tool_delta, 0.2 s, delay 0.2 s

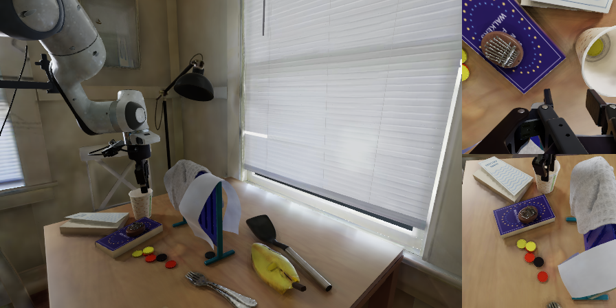R -317 334 842, 6 100 0, -19 1 98, 41. Camera 481, 0 24 97, 100 1 0

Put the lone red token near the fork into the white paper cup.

R486439513499497502499
